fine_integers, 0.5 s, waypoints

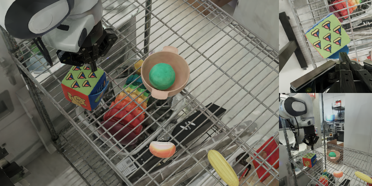R 612 149 141, 4 0 -100, 97 -24 4, 0. Camera 374 -280 842, 33 38 -86, 75 -66 0
61176,14860,14124,24484,19254,419,37

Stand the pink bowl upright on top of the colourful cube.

63009,13919,14124,24509,19195,455,2600
